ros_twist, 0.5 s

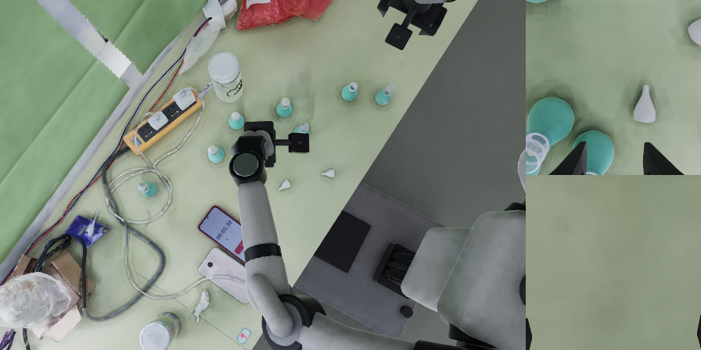R 293 -464 187, 0 0 -100, 100 -2 0, 89. L 445 -65 106, -11 -8 -99, -46 89 -2, 30. Camera 362 101 1157, 6 -11 -99, -89 -46 0

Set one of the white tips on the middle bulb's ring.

right_twist: {linear: {x: 0.000, y: 0.000, z: 0.000}, angular: {x: 0.00, y: 0.00, z: 0.00}}
right_gripper: {position: 0.089}
left_twist: {linear: {x: -0.090, y: 0.107, z: -0.052}, angular: {x: -0.63, y: 0.71, z: 0.77}}
left_gripper: {position: 0.031}
